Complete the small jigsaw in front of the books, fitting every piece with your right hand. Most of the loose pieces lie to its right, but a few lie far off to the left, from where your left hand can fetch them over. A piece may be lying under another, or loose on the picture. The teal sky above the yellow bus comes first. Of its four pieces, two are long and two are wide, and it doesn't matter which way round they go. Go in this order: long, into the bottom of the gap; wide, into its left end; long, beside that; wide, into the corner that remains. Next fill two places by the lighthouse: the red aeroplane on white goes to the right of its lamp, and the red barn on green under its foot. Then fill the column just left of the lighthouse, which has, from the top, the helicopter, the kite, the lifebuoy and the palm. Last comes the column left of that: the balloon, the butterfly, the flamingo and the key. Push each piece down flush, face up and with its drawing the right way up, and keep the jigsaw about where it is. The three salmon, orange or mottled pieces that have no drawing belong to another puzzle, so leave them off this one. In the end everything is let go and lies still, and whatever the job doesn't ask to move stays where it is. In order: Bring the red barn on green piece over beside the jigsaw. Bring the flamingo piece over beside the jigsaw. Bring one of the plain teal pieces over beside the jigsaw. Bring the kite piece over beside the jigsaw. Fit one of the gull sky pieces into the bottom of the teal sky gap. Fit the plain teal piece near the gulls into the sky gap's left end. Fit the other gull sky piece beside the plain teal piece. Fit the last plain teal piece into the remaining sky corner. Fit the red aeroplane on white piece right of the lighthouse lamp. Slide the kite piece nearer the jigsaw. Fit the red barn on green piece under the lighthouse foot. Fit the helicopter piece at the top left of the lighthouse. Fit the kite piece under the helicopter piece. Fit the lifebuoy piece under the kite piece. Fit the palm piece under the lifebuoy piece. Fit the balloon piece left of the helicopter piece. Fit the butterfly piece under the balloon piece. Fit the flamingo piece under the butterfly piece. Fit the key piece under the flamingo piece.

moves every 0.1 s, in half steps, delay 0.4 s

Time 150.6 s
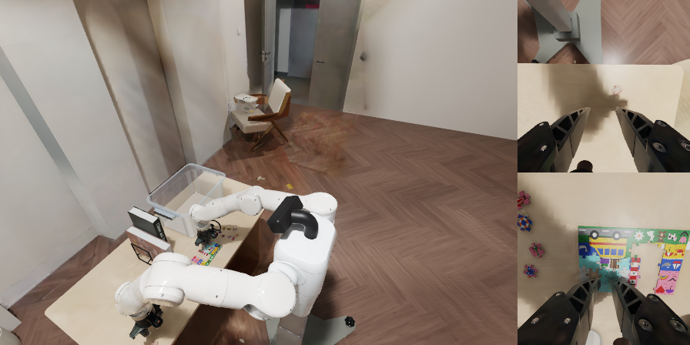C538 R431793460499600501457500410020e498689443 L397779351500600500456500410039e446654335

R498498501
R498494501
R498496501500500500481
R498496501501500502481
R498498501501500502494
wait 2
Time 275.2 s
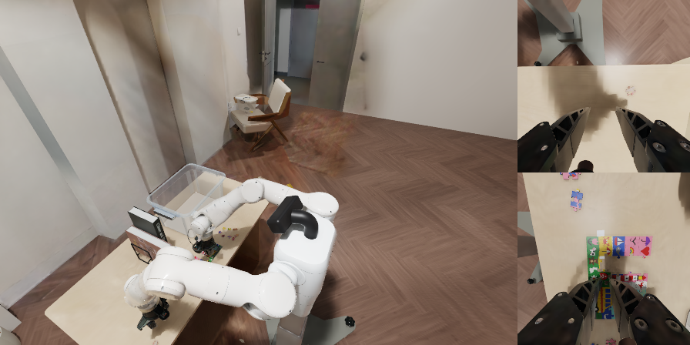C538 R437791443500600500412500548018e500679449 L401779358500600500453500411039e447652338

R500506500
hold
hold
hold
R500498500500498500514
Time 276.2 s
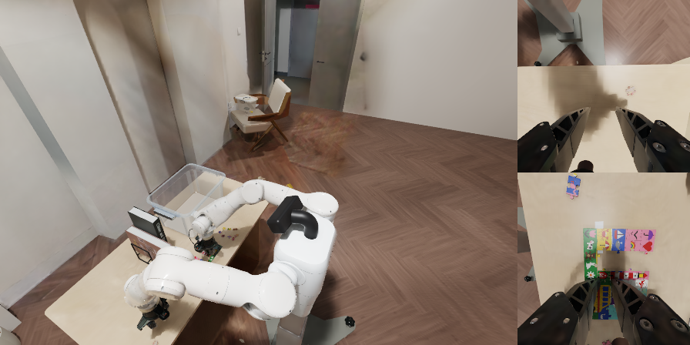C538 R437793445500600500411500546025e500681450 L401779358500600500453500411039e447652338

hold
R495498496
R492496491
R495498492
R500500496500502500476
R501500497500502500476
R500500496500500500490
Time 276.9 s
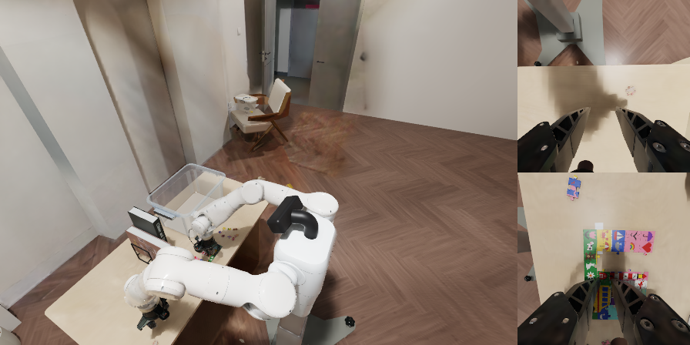C538 R437793445500600500411500545023e500681449 L401779358500600500453500411039e447652338

R498500497
hold
hold
R502506499
R503510498
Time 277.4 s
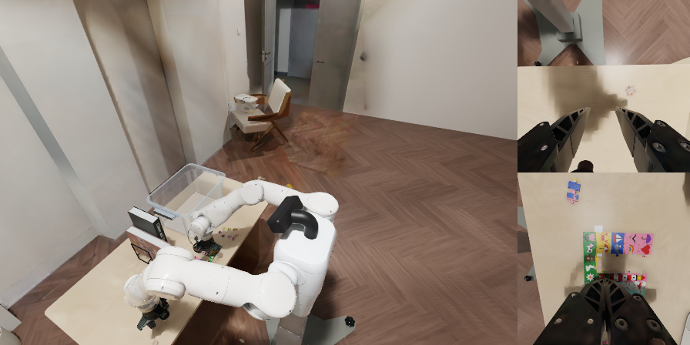C538 R436793444500600500411500545000e499681448 L401779358500600500453500411039e447652338

R503508498
hold
hold
hold
hold
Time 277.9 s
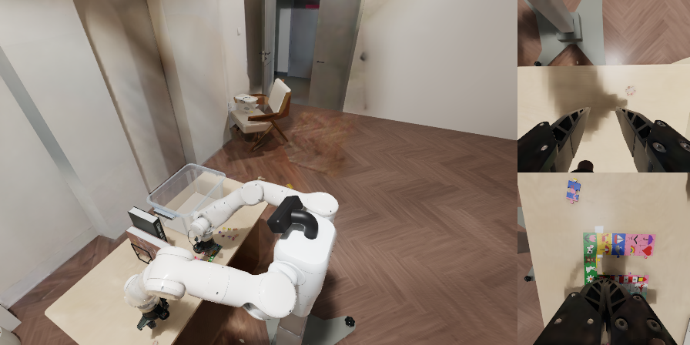C538 R437794444500600500411500545000e499681448 L401779358500600500453500411039e447652338

hold
R498492501
R496484500
R508474505500484500528
R521468510500466500528
R533466526500460500519
R540464536500460500500
R542466551503462501500
R542470559503462501500
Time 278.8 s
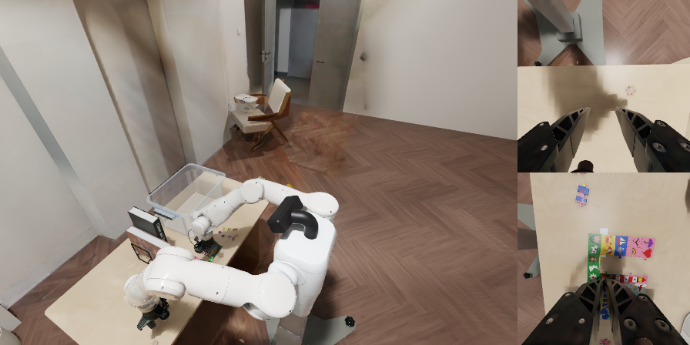C538 R438791444500600500407500538016e500678450 L401779358500600500453500411039e447652338

R525482539503442501500
R506492517503424501500
R499496503500418500500
R500498504502418499500
R498496508503418501500
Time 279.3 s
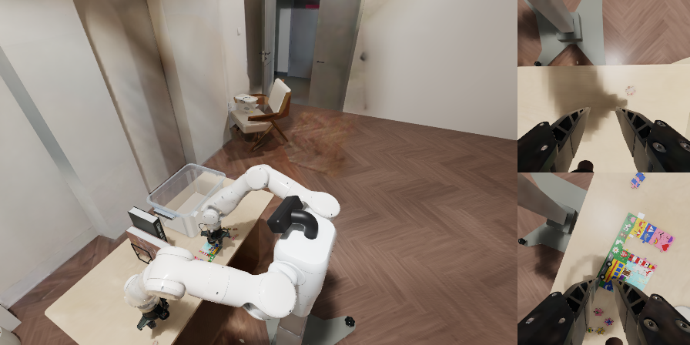C538 R448784453500600499400500498027e505666456 L401779358500600500453500411039e447652338

R496496505501418502500e500498500
R510496534501438502500e512498519
R523500554500458500500
R520500547502480499500
R508506547502480499500
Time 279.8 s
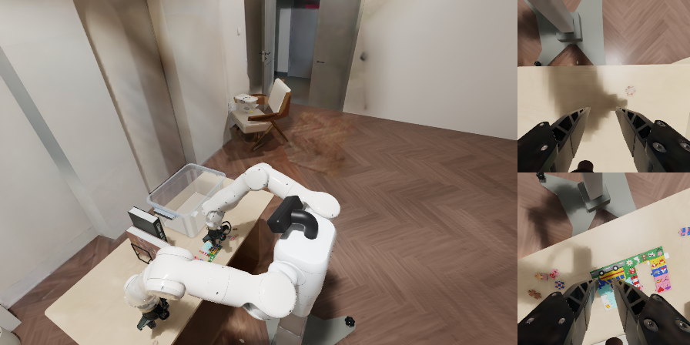C538 R448783454500600500430500429027e504663454 L401779358500600500453500411039e447652338

R504514554500468500500
R506516551500480500500
R502516537500484500500
R497518533502480499500
R498518534502482499500
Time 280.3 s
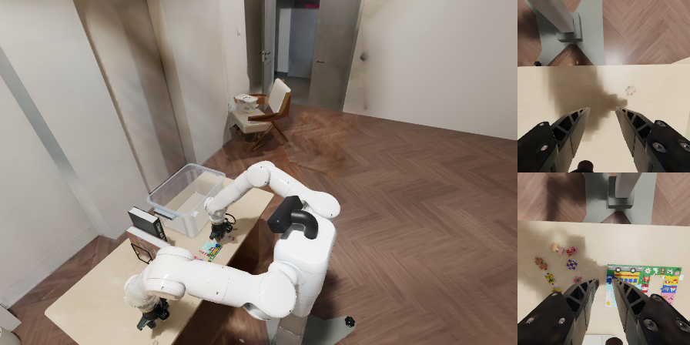C538 R451784464500600499459499409027e507664458 L401779358500600500453500411039e447652338

R499514529501484502500
R500508519501492502500
R498508515502492499500
R495508515502488499500
R495510515502486499500
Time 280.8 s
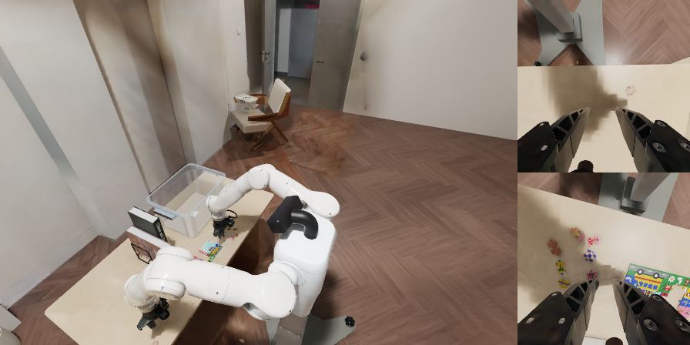C538 R451788472500600499475499403027e507670461 L401779358500600500453500411039e447652338

R497510514502486499500e489510486
R495510515500486500500e488508484
R496508517503488501500
R499504513503494501500
R499502506
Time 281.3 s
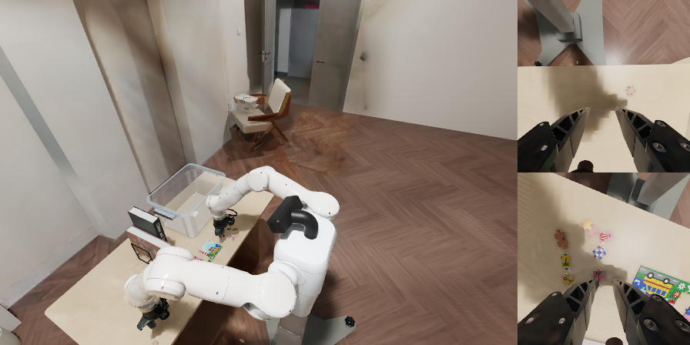C538 R450791475500600499487499401027e507673462 L401779358500600500453500411039e447652338

R499500506
R498500504
R499498503
hold
R500498504
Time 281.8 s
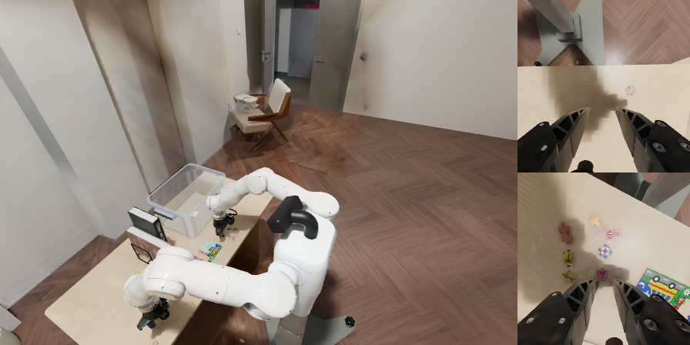C538 R450792477500600499493499400027e506675460 L401779358500600500453500411039e447652338

R498498504
hold
hold
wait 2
R500504500
R500508500
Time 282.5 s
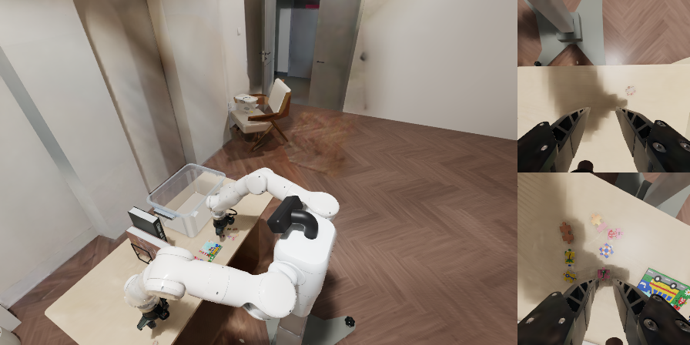C538 R450792477500600499494499400027e506675460 L401779358500600500453500411039e447652338

R502512499
R502514499
R502510499
R502506499
Re495498492
Re495498492
hold
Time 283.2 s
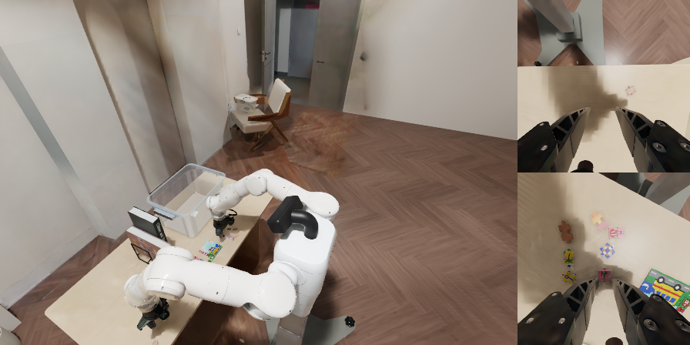C538 R450794477500600500493500400027e505676459 L401779358500600500453500411039e447652338

hold
hold
hold
hold
hold
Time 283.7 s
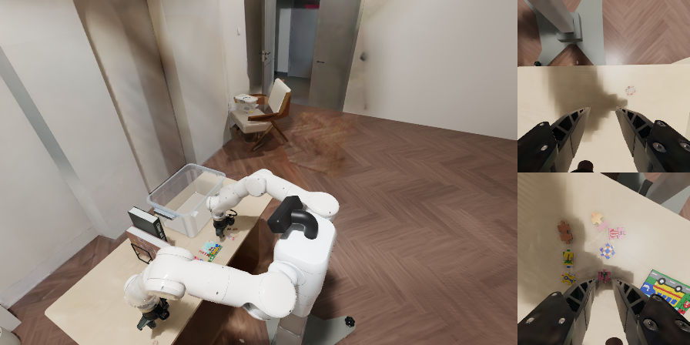C538 R450794477500600500494500400027e505676459 L401779358500600500453500411039e447652338

R501502497
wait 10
R502502499500500500487
R502502499500500500487
R502502496500500500493
R502502496
R502502496
R502502496
R502502496
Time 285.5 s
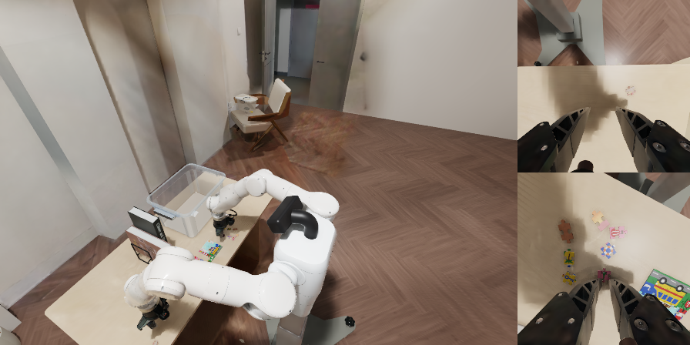C538 R449794478499600500494500400018e505676459 L401779358500600500453500411039e447652338

R502502496
R502502496
R502502496
R502502496
R502502496
R502502496
R502502496
R501494497
R499486498
R496484500
R495486503
R498488494500486500500
R500486486500470500500
R497482476500464500507e489472476
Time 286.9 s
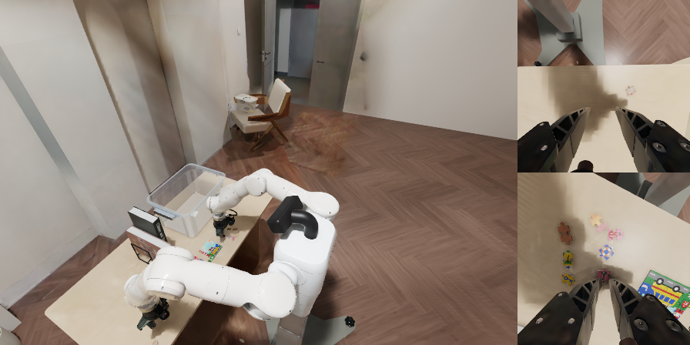C538 R450793477500600500494500400018e505675458 L401779358500600500453500411039e447652338

R495480470500464500500e487472473
R488480465503464501500
R483480459503464501500
R473484451501464502500
R465486449501464502500
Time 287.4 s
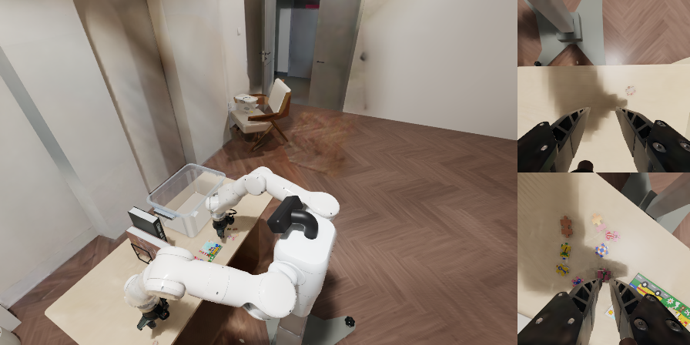C538 R450791473500600499514499401018e504671456 L401779358500600500453500411039e447652338

R455490448501464502500
R449494449501464502500
R446502452500464500500
R443506458500464500500
R443510465500466504500e489558476
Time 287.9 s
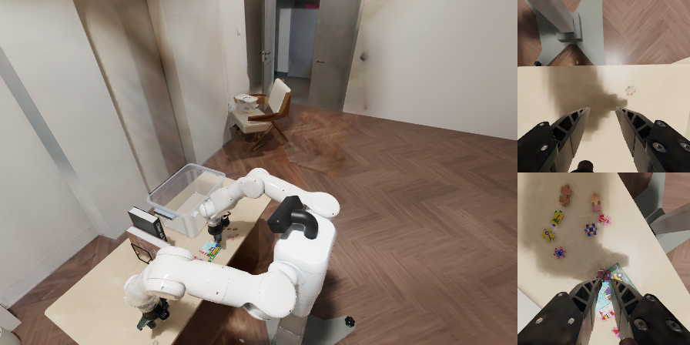C538 R444787461501600500546500411018e500669448 L401779358500600500453500411039e447652338

R448512474502470506500e494558483
R464508478500480504500
R468508483502480506500
R470508490504478510500
R474508493504480510500
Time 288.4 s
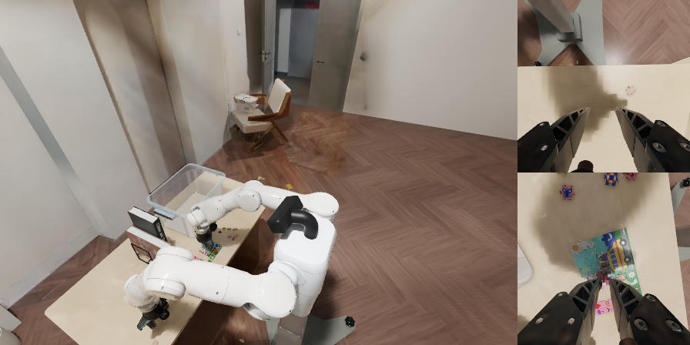C538 R431788451500600500572500430018e496679439 L401779358500600500453500411039e447652338

R482504495502486506500
R485504498503486505500
R486504500503482505500
R485504498503480505500e503512505
R485504502503484505500e503512508
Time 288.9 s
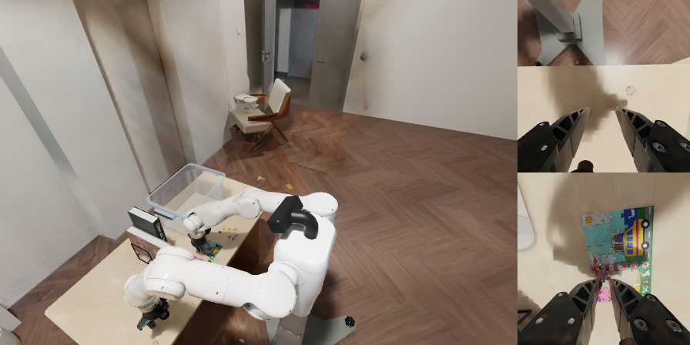C538 R424790446494600501583506444018e495686436 L401779358500600500453500411039e447652338

R489506493498494504500
R497510499
R498506501
hold
R497498502
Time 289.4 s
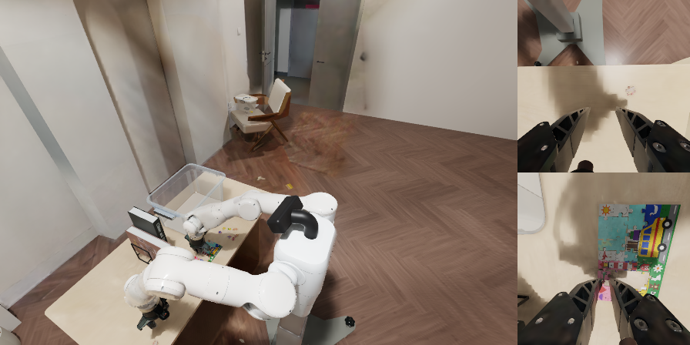C538 R421792446490599502590510457018e496688436 L401779358500600500453500411039e447652338

hold
hold
hold
hold
R498498501
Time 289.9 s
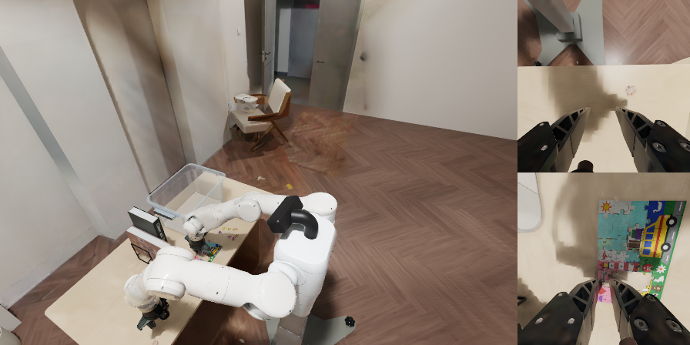C538 R421793446489599502590510457018e496690436 L401779358500600500453500411039e447652338

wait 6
R500500500500500500514
R500500500500500500505
hold
hold
hold
hold
hold
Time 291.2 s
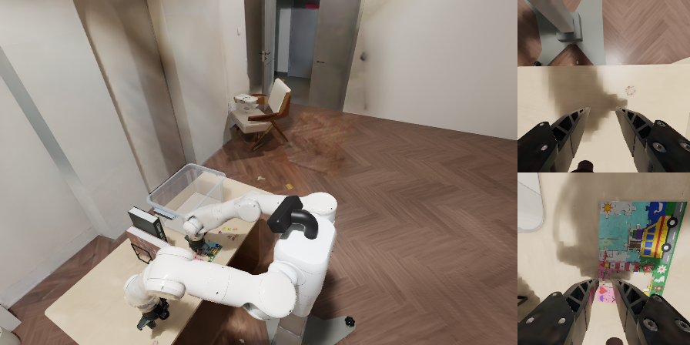C538 R421793446489599502590511457025e496690436 L401779358500600500453500411039e447652338

R502498506
R503498512
R503498512
R500498507501500502476
R498498504501500502476
R499498503500500500490
hold
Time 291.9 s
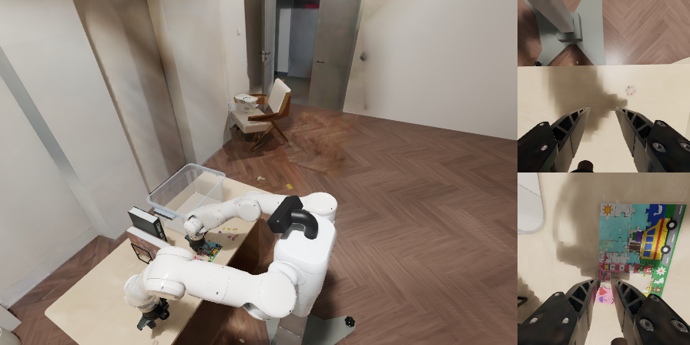C538 R421793447489599502590510457023e496690436 L401779358500600500453500411039e447652338

hold
hold
R503506501
R504510500
R503508501
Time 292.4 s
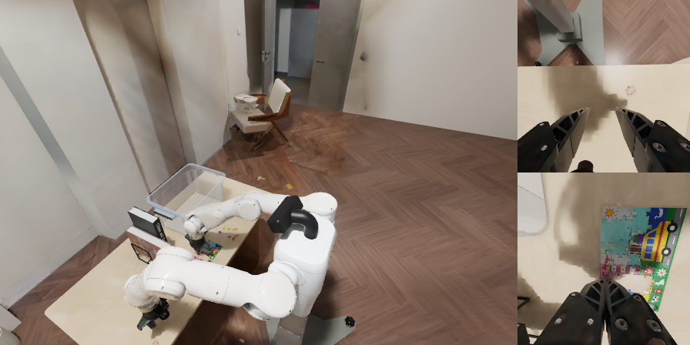C538 R421792448489599502590511458000e496689437 L401779358500600500453500411039e447652338

hold
hold
hold
hold
hold
R497492499498500494500
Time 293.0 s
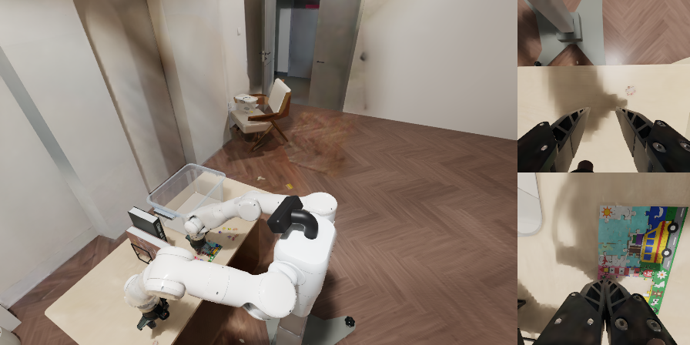C538 R421794447489599502590511458000e496691437 L401779358500600500453500411039e447652338

R496484500498500489500
R493484493497518495524
R499490487497534499524
R504488476496538498516
R506482472497538495500e496476500
R505484464497538495500
R506484454495538496500
R507484448495538496500
